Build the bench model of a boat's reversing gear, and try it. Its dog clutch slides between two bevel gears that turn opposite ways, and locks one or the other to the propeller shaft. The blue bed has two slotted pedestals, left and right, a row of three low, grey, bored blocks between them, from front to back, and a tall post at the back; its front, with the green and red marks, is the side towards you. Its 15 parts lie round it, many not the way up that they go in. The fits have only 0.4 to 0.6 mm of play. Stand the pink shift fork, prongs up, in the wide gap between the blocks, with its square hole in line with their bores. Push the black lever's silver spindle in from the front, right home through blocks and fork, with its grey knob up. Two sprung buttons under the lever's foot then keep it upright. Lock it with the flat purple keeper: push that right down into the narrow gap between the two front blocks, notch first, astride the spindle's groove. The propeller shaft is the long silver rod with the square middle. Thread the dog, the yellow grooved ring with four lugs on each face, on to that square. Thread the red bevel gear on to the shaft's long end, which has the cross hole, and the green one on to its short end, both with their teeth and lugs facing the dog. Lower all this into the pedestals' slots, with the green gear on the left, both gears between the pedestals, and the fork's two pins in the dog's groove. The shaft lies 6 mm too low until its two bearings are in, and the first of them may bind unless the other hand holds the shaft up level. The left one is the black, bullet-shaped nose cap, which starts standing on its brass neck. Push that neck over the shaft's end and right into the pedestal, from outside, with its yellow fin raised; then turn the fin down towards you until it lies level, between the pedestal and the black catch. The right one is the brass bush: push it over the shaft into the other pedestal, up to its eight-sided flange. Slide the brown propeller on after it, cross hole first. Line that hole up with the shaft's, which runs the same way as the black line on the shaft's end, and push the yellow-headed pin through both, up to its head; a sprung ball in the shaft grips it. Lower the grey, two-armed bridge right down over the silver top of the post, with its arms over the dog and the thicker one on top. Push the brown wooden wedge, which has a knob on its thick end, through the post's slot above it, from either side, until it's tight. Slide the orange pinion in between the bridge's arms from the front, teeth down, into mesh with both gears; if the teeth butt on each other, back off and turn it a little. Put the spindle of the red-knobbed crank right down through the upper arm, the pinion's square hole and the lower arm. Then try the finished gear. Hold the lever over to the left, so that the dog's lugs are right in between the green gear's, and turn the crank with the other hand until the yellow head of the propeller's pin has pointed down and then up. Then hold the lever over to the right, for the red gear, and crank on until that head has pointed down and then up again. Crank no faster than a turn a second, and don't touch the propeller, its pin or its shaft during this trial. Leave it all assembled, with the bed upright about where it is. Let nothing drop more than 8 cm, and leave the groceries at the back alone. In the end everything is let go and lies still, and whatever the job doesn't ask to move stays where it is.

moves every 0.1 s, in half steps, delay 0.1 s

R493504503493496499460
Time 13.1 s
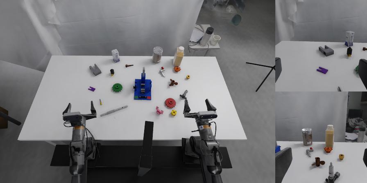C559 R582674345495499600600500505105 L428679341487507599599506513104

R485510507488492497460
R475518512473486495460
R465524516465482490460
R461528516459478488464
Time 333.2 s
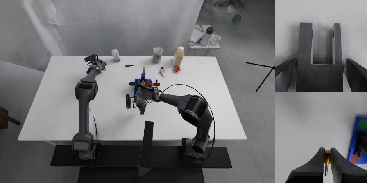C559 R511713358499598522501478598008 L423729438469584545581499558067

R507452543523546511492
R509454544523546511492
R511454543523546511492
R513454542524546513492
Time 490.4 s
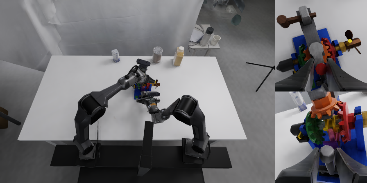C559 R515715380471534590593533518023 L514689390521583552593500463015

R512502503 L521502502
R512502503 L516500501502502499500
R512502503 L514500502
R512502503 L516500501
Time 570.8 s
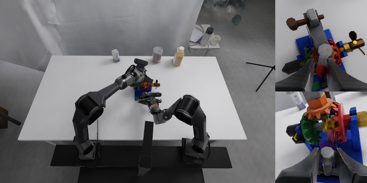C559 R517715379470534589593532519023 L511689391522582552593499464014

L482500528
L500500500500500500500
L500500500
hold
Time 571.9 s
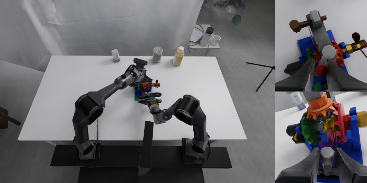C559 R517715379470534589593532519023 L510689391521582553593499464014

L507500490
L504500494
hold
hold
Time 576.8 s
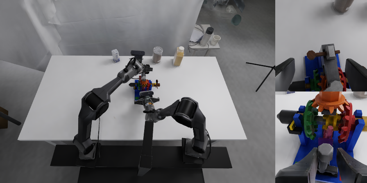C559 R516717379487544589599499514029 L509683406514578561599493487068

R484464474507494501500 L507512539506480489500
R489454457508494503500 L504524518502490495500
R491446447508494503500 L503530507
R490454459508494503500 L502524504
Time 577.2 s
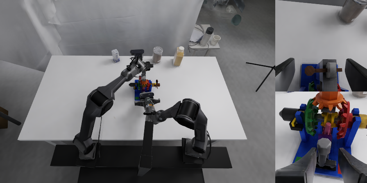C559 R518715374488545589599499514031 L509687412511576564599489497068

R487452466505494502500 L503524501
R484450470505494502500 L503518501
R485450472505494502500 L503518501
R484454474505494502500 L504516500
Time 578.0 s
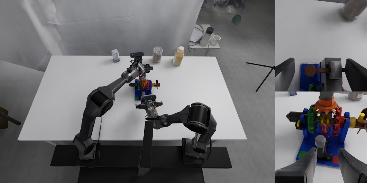C559 R519708368488545589599498514031 L509691412510576564599488498068

R483462486505494502500 L504512500
R481470491505492502500 L506504499
R477476497507492501500 L508498498
R477478497506492504500 L507498497
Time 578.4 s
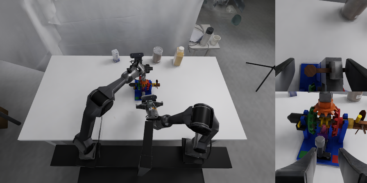C559 R519706366489545589599498514031 L509692412510576564599488498068

R476478496506492504500 L506498499
R474478496506492504500 L506498499
R474478496506492504500 L504498500
R474478496506492504500 L504498500
R474478496506492504500 L504498500
R477480497506492504500 L504498498
R484482499505496502500 L503500497
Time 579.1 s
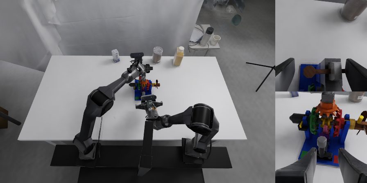C559 R518705366487544589599498516031 L509692412510576565599488498068

R491488500
R496492502
hold
hold
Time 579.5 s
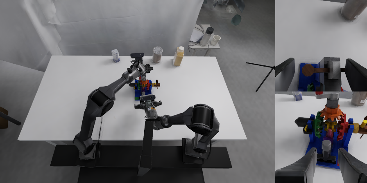C559 R516704366485542589599499517031 L510692412510576564599488498068

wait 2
L505500496497502499500
L509498491
L509500491496502500500
L507502492496502500495
L505504496497502499495
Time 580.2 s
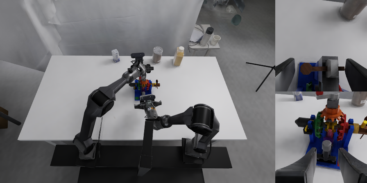C559 R516704366485542589599499517031 L511691411510576564599488498066

L503504497497502499494
L503504497497500499494
L503502497497500499494
L502502499499500498494
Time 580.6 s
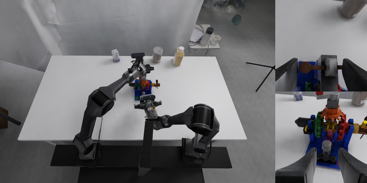C559 R516704366485542589599499517031 L511692411510577563599488498058

L502502499500502500494
L504500500499502498494
L506500499499502498494
L506500499501502497494
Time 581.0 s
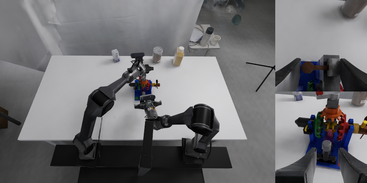C559 R516704366485542589599499517031 L510692411510577563599489499050

L506500499502500499495
L504500500502500499495
L505500497502502499507
L505500497
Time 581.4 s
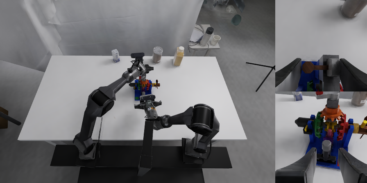C559 R516704366485542589599499517031 L510692411510577563599489498049

L504498500
L502498504504500498500
L502498504
L503498503
L503498503
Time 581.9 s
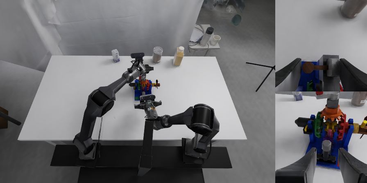C559 R516704366485542589599499517031 L510692411510577563599489498049

L503498503
L503498503
L503498503
L503498503
L503498503
L503498503502502499514
L502498504502502499513
L499498503500500500507
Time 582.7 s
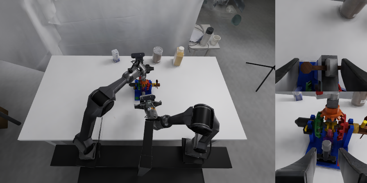C559 R516704366485542589599499517031 L511692411511576564599488497058

L492502502
L492502502
L492500502
L488490499
L483480497497496503500
L485464496497496503500
L486446498497496503500
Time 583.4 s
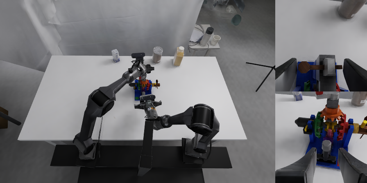C559 R516704366485542589599499517031 L511690411511577563599488498062

L490430492
L492424482500500500500
L489430472
L489432466
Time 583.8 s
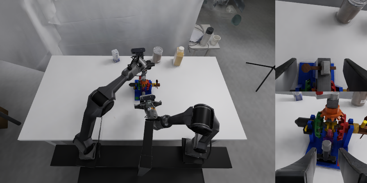C559 R516704366485542589599499517031 L511680410511577563599488498062

L489440467
L490450474
L489472485499498503500
L489488494
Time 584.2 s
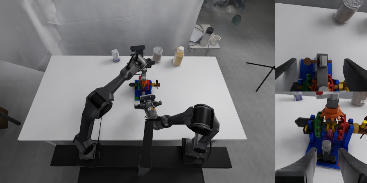C559 R516704366485542589599499517031 L510674406511577563599487498062

L490496498
L491496500
L491496500
L491496500
L492496497
L492496497
L491496500
L491496500
L493496499
L497496497
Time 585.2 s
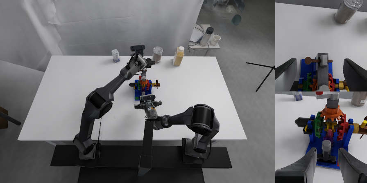C559 R516704366485542589599499517031 L510674406511577563599488498062

L497496497
L497496499
L498496501
hold
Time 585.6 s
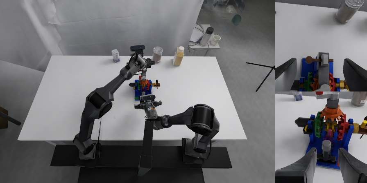C559 R516704366485542589599499517031 L510673406510577563599488498062

hold
hold
hold
hold
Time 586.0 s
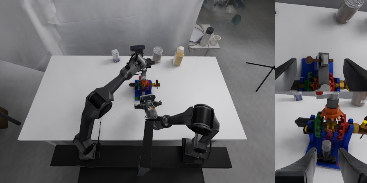C559 R516704366485542589599499517031 L510673406510577563599488498062

hold
hold
hold
hold
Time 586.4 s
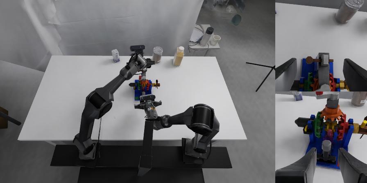C559 R516704366485542589599499517031 L510673406510577563599488498062

hold
hold
hold
hold
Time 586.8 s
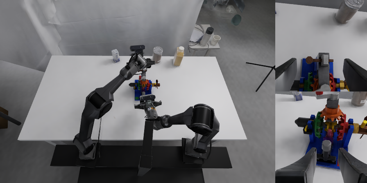C559 R516704366485542589599499517031 L510673406510577563599488498062

done
